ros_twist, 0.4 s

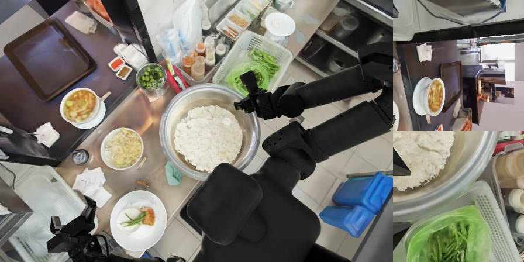R 231 -399 210, 42 -22 -88, -38 -92 5, 60. L 465 338 308, 94 -24 -24, -26 -97 -3, 107. Camera 163 8 1059, 16 -19 -97, -77 -63 0

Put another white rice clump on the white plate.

right_twist: {linear: {x: -0.017, y: 0.113, z: -0.069}, angular: {x: 0.13, y: 0.15, z: 0.15}}
right_gripper: {position: 0.060}
left_twist: {linear: {x: 0.000, y: 0.000, z: 0.000}, angular: {x: 0.00, y: 0.00, z: 0.00}}
left_gripper: {position: 0.107}
